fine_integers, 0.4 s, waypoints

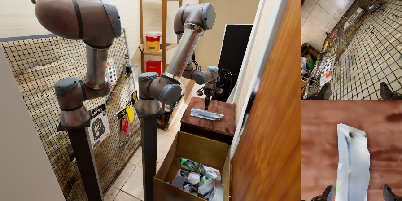R 78 -708 92, 0 -1 -100, -79 61 0, 88. L 372 140 625, 50 0 -87, 0 100 0, 87. Camera -841 14 720, 85 -25 -46, -28 -96 0
7794,-70803,9219,13799,-28205,80,8760,37237,14044,62544,5,26193,17,8700

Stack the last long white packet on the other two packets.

8572,-66942,14831,13779,-28148,74,8760,37238,14045,62545,5,26193,17,8697
